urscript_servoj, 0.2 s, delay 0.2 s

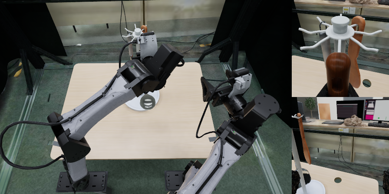R joints -44 46 48 -4 -63 -1, 272 -281 385, 95 32 -1, 32 -95 -1, 93. L joints -55 107 120 -56 -61 -39, 376 -37 393, 92 21 -33, 22 -97 0, 18. Camera -101 -47 861, 53 0 -85, -1 -100 -1
servoj([-0.7661, 0.7968, 0.8402, -0.0667, -1.0960, -0.0137]) # right
rq_move(2) # right
servoj([-0.9563, 1.8594, 2.0938, -0.9791, -1.0595, -0.6736]) # left
rq_move(207) # left

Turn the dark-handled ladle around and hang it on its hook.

rq_move(0) # right
servoj([-0.9426, 1.8837, 2.1150, -0.9663, -1.0694, -0.6715]) # left
rq_move(255) # left
